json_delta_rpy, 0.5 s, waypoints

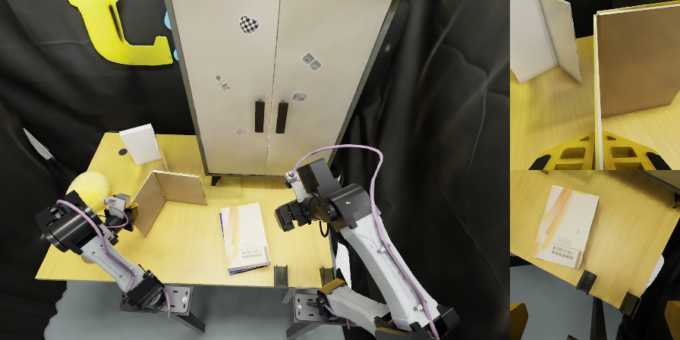R 202 -143 454, 39 22 -89, 50 -87 1, 94. L 304 420 214, 90 -24 -36, -26 -97 -1, 2. Camera -140 -31 1123, 57 2 -82, 5 -100 2

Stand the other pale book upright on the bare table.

{"right": {"position": {"x": -0.3, "y": -0.2, "z": 0.0}}, "left": {"position": {"x": -0.2, "y": -0.3, "z": -0.9}, "rotation": {"roll": -0.1, "pitch": 0.1, "yaw": 0.0}, "grip": 0.20}}
